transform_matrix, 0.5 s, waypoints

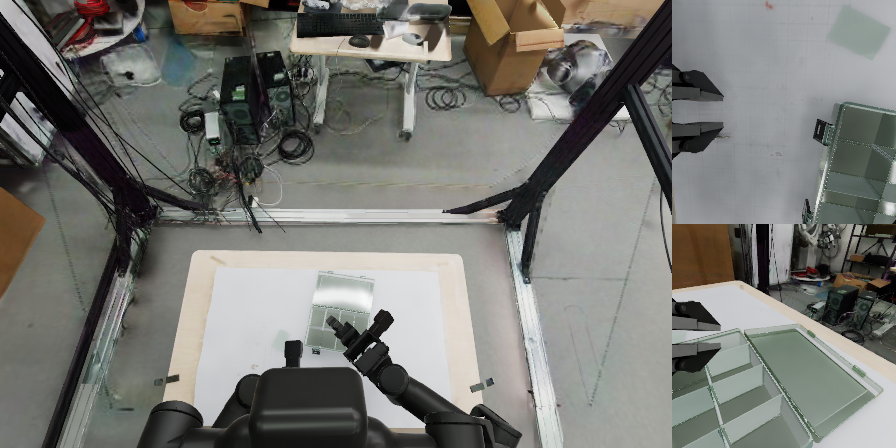R 354 -25 93, 60 54 -59, -35 -49 -80, 12. L 154 50 51, 4 -16 -99, 5 -99 16, 22. Camera 45 -39 1329, 47 1 -88, 2 -100 0
right matrix: 0.720 -0.351 0.599 0.354 -0.687 -0.488 0.539 -0.025 0.103 -0.799 -0.592 0.093; gripper: 0.012
left matrix: 0.998 0.050 0.040 0.154 0.056 -0.985 -0.162 0.050 0.031 0.163 -0.986 0.051; gripper: 0.022

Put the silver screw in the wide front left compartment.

right matrix: 0.685 -0.392 0.614 0.395 -0.727 -0.433 0.533 -0.084 0.057 -0.811 -0.582 0.103; gripper: 0.013
left matrix: 0.999 0.041 0.014 0.145 0.042 -0.997 -0.058 0.010 0.012 0.059 -0.998 0.033; gripper: 0.023
